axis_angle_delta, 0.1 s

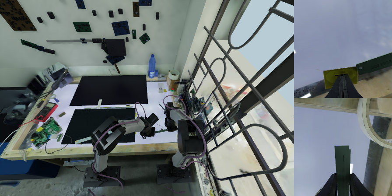R 267 -240 44, 0 -15 -99, -99 -11 2, 14. L 241 -81 16, 10 -23 -97, -23 -95 20, 0. Camera -92 -28 878, 62 -4 -79, -4 -100 2

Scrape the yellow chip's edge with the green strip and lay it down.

right position: 0.0 0.4 -0.6; rotation: 0.40 -0.91 0.14 0.4; gripper: 0.0
left position: -0.2 0.4 -0.2; rotation: 0.87 0.48 0.09 1.0
